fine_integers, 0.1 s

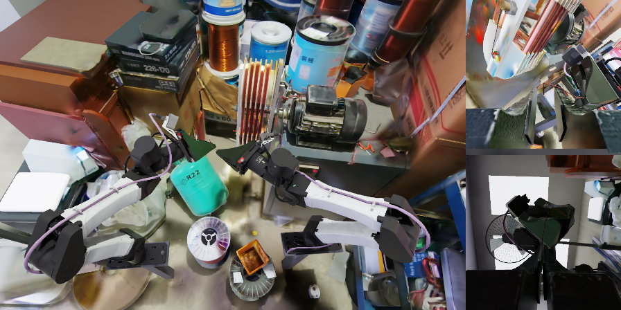R 214 -5 799, 66 75 4, 3 3 -100, 1. L 264 31 775, 49 -87 6, -69 -35 63, 24. Camera -195 -12 1396, 55 -4 -83, -7 -100 0
21380,-545,79935,-14579,5548,-5773,100,26356,3082,77494,15905,-2949,11059,2427

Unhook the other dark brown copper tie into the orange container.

21360,-526,79936,-14577,5554,-5778,0,26356,3082,77496,15905,-2950,11060,2400
